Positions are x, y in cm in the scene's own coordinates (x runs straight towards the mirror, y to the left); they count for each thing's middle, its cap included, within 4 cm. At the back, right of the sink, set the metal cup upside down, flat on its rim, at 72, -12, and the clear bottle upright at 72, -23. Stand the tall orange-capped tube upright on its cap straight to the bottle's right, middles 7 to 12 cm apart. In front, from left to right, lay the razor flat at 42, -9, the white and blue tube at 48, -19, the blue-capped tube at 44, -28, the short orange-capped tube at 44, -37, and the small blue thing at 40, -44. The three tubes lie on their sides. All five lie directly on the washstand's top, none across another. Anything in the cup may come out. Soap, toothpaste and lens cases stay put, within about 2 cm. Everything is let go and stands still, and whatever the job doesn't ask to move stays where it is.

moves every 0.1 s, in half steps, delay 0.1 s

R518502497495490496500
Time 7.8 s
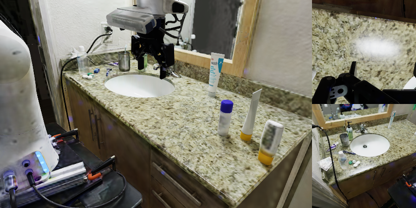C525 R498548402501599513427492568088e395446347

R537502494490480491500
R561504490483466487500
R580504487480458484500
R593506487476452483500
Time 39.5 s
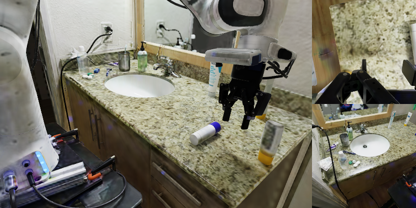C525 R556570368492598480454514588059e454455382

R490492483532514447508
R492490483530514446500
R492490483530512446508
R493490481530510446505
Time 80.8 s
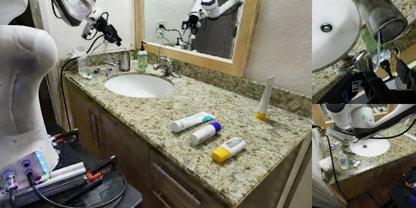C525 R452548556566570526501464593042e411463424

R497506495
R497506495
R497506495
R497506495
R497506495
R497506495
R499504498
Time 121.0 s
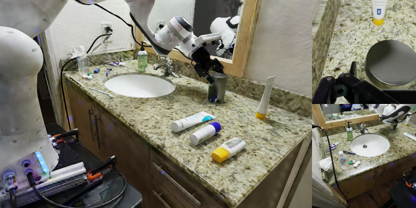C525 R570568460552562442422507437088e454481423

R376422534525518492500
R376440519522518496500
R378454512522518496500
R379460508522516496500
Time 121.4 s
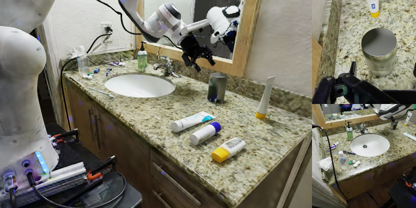C525 R559560469554566447420520443088e448474422

R379464508522516496500
R379464510524516496500
R379466510524516496500
R381466510524514496500
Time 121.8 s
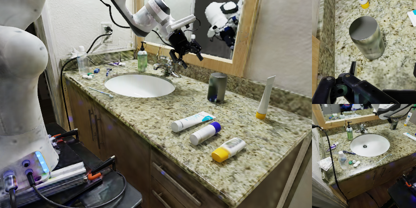C525 R545558475554569452418531453088e442468420

R383468511524514496500
R383470511526514497500
R385472511526514497500
R387474512526514497500
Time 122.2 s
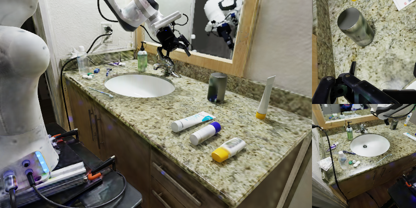C525 R530555481554573458416542465088e435462417

R387474512526514497500
R389474510526514497500
R389474512525514499500
R389474512525514499500
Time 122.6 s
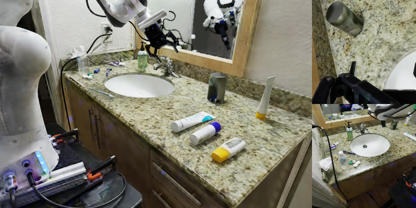C525 R516554487554576464416549477088e430458414

R391472511523514498500
R391472511523514498500
R391474511523514498500
R393474510523514498500
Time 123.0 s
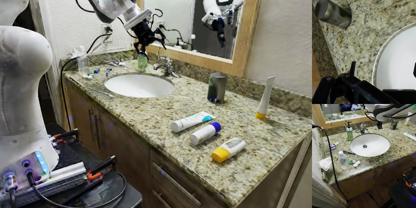C525 R503552494554578470417554490088e426456412

R393474510525514499500
R395474510525514499500
R395474510525514499500
R395474510523514498500
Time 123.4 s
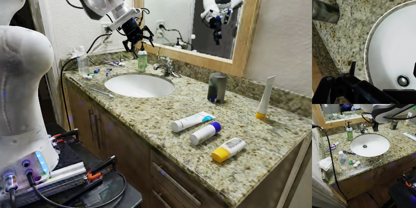C525 R491551499555580476418557503088e422454410

R395474510523514498500
R398474509523514500500
R400474509523514500500
R400474509523514500500
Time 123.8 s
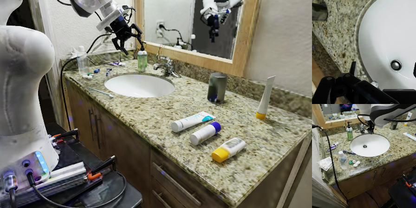C525 R475550506555582484420557519088e418452408

R402474508523514500500
R402474510523514500500
R402474510523516500500
R402474508522514502500
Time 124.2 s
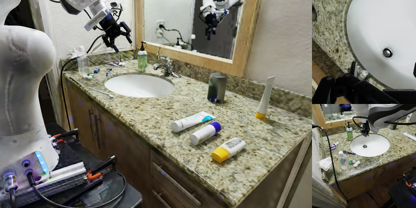C525 R462548512556583491423555533088e415451408

R404474510522514502500
R404474510522514502500
R407472511522516502500
R407472513522516502500
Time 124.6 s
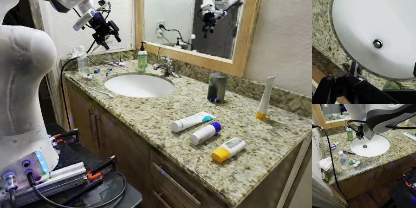C525 R450547517555583497426551544088e413451407

R406472515522516502500
R408470518522514502500
R409472520522514502500
R409474522522514502500
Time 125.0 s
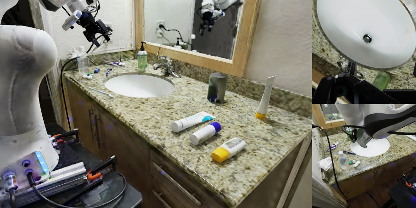C525 R434546522555584505430542558088e410451407

R412476523522514502500
R413480528522514502500
R413484530521514500500
R416486533521514500500
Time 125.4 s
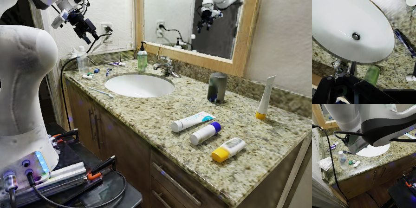C525 R420544527553584512435531569088e407452408

R416492534521514500500
R417494535523514500500
R419496536521514500500
R424512535523514500500
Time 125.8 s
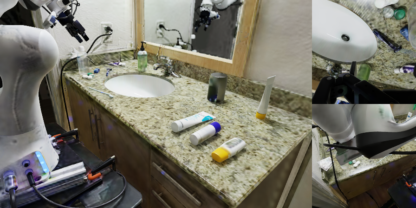C525 R407545533553583518441521578088e403454411

R429524532523514500500
R438532528521512500500
R458522517513508497500
R475522514511508499500
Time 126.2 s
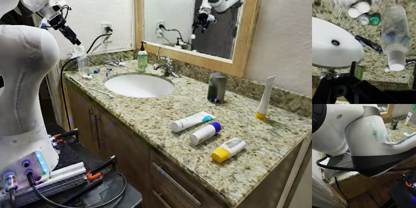C525 R396551537553581524446510584088e400457415

R489518511511506499500
R497518510511506499500
R500516506509504498500
R501512502505502497500
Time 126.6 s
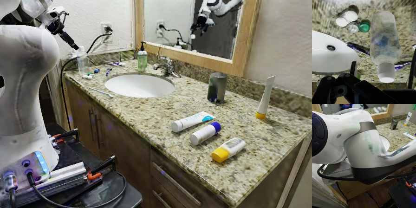C525 R394557540552581527450504586088e399459418

R502508499505502497500
R503504497
R504502495504502495500
R504502495504500495500
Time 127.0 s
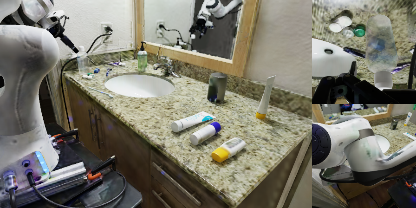C525 R393560541552580528452501587088e399460419

R504500495
R506496493
R507490490
R509486490
